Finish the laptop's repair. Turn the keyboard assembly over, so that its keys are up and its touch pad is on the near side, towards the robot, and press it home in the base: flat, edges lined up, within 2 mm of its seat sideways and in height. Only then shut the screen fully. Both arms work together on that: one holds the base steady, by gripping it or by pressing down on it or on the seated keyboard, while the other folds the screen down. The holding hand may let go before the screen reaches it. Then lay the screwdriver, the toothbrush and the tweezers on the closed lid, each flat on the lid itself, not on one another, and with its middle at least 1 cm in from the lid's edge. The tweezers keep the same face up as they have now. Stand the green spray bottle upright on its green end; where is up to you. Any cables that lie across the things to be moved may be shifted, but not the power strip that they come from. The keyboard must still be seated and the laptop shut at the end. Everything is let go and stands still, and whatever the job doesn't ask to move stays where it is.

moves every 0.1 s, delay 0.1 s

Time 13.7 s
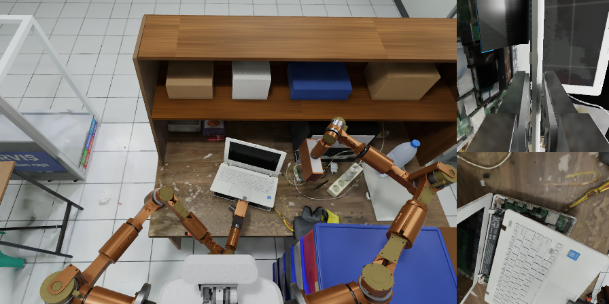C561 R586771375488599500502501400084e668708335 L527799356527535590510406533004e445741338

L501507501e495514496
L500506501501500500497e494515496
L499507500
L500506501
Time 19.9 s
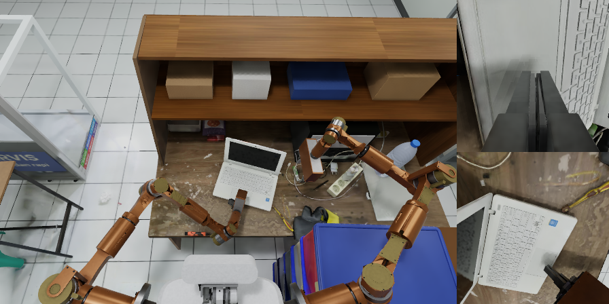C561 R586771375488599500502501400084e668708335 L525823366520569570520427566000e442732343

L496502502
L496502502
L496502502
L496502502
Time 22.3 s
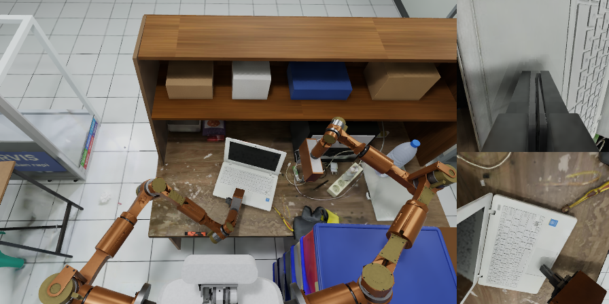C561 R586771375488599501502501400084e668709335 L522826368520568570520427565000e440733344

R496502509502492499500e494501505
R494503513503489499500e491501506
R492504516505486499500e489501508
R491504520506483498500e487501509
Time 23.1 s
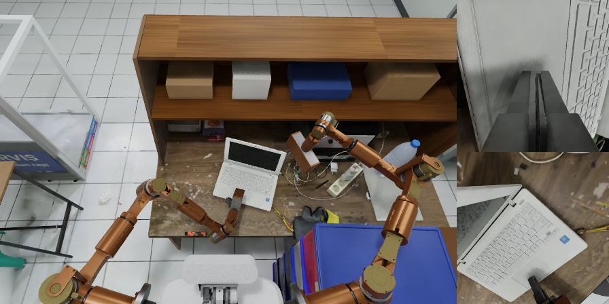C561 R580774389493599509546511412084e659709342 L522826368520568570520427565000e440733344

R487503526507476494500e480499511
R487503526507475493500e479499511
R488502526507475493500e479498511
R489501525506477492500e480497510
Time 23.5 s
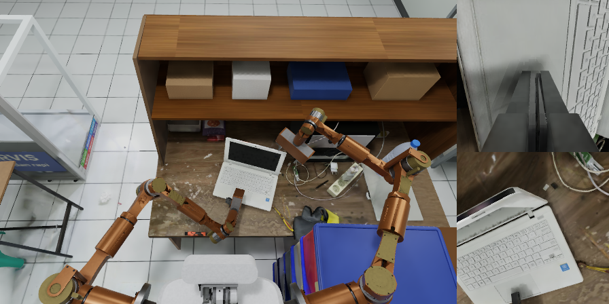C561 R576776400497598517576513436084e651709347 L522826368520568570520427565000e440733344

R489500523506478492500e479497509
R489500521505480492500e481497508
R491500519504482492500e483497507
R492499516504484493500e485498506
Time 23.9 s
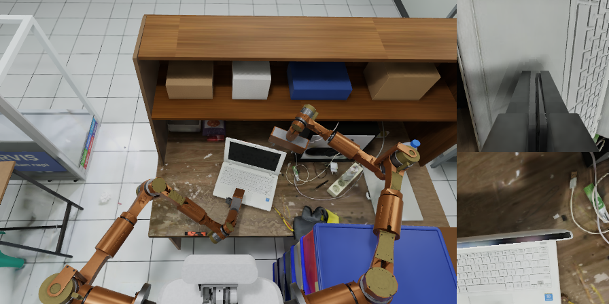C561 R572776410503597524593507464084e643708350 L522826368520568570520427565000e440733344

R494498513503487494500e489498504
R495499510502491496500e491498503
R497499506501495498500e495499502
R499500502e498500501
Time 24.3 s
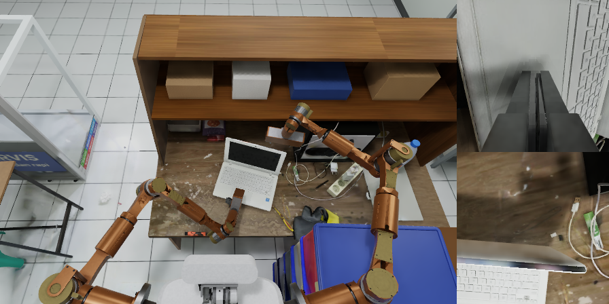C561 R570776415505596529598500480084e639707352 L522826368520568570520427565000e440733344

hold
hold
hold
hold
R500506501500500500480
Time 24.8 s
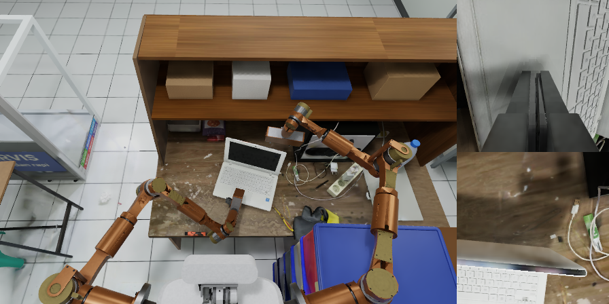C561 R569776415505596529598500481084e638707352 L522826368520568570520427565000e440733344

R500512501500500500480
R501514502500500500493 L500502500
R501514502 L500502500
R500511501
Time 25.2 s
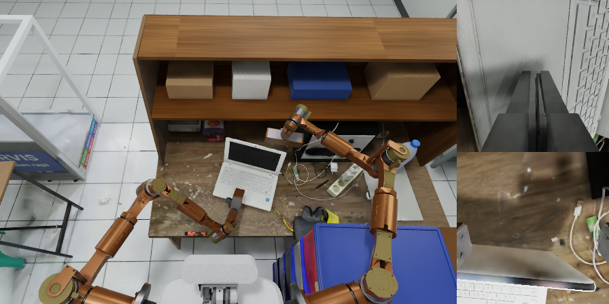C561 R570780416505596529598500481065e638709352 L522826368520568570520427565000e440733344

R499511498500500500481
R499512496500500500481
R499513496500500500493 L500502499
R497506492500500500488
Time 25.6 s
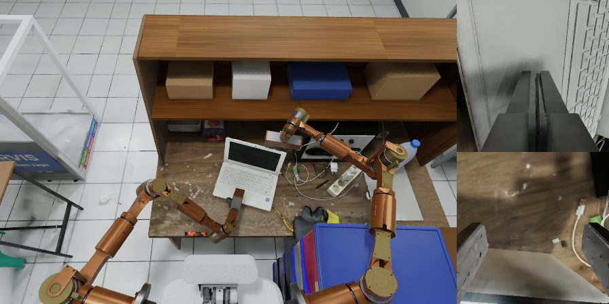C561 R569784415506596529598500481048e638711352 L522826368520568570520427565000e440733344

R496500487500500500489
R496498486
R496498486
R496498486
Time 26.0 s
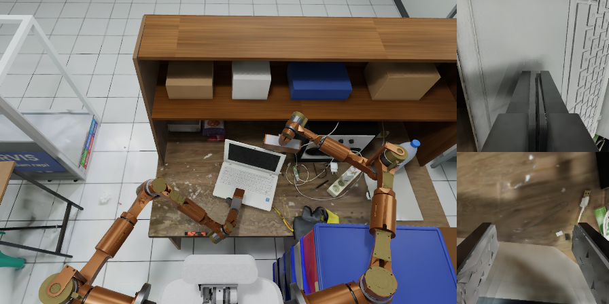C561 R567785411505595530598501480037e639711352 L522826368520568570520427565000e440733344

R497499490
R497500489
R496500487
R496500486
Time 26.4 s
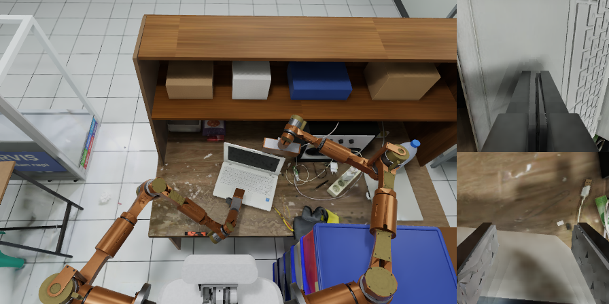C561 R566784406505595530598501480037e640711351 L522826368520568570520427565000e440733344

R496501486
R496501486
R496500486
R496500485
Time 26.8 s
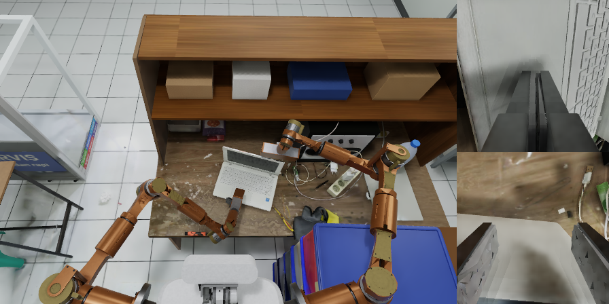C561 R564784400505595530598501480037e640711351 L522826368520568570520427565000e440733344

R498500491
R497501491
R496503488
R496503486
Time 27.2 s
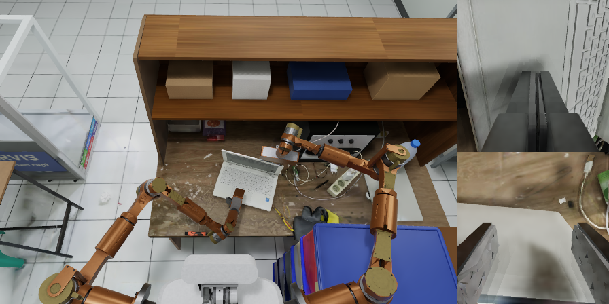C561 R563784396505595530598501480037e640711351 L522826368520568570520427565000e440733344

R496503486
R496503487
R496503487
R496503486
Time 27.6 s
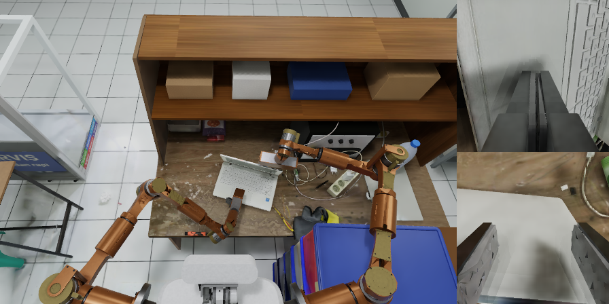C561 R562786390505595530598501480037e640711351 L522826368520568570520427565000e440733344

R497502490
R497504491
R496506489
R496507487
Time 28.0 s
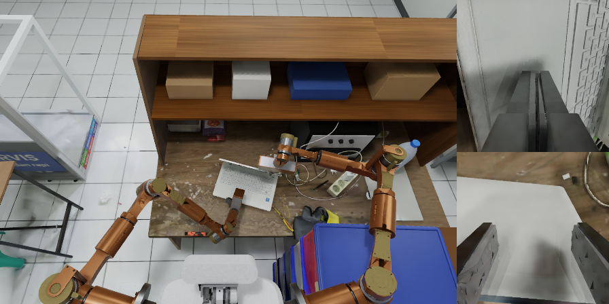C561 R560787386505595530598501480037e639712351 L522826368520568570520427565000e440733344

R496506487
R496506487
R496506487
R497505490
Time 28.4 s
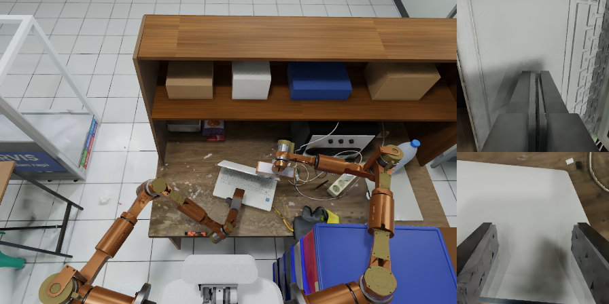C561 R558790381505595530598501480037e638714351 L522826368520568570520427565000e440733344

R497507491
R497509490
R497509488
R497509488
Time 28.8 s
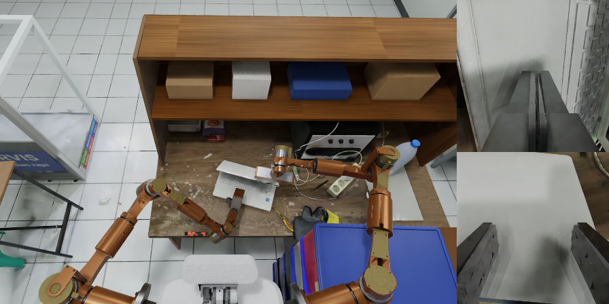C561 R557793376505595530598501481037e637716352 L522826368520568570520427565000e440733344

R496509489
R496509489
R498507492
R498508493
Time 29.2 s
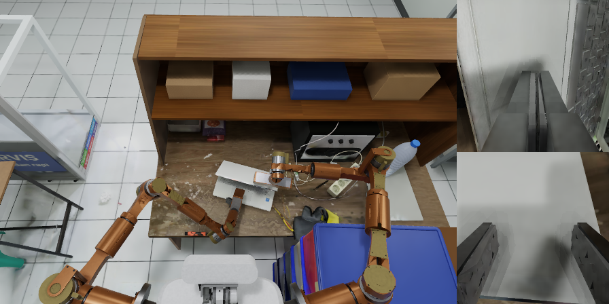C561 R556796372505595530598501481037e636718352 L522826368520568570520427565000e440733344

R497510492
R497512490
R497512491
R497511491
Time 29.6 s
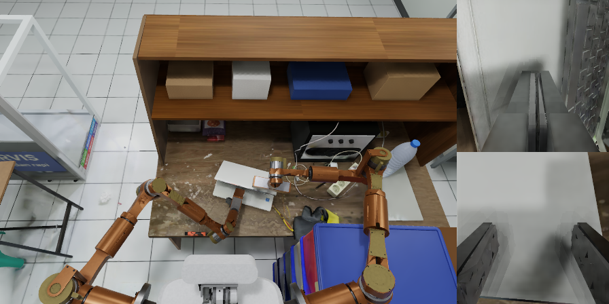C561 R555800369505595529598500481037e635721352 L522826368520568570520427565000e440733344

R498510492
R498511492e496501501 L497499495500500500514
R498513493e495502501 L495497490500500500510
R498513494 L494496488
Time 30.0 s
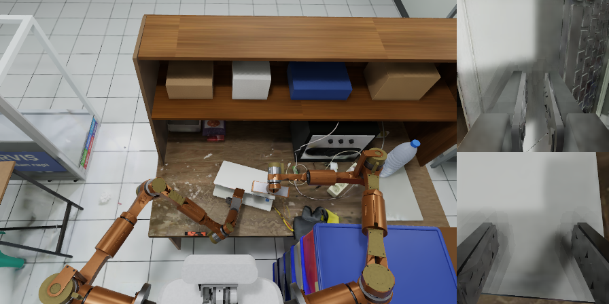C561 R554805365505595529598500481037e633723352 L522825368520567571519426565010e439733344

R497512493 L493498488
R498509494 L495498492
R499508496 L494497493500500500518
R499508497 L491497491500500500518
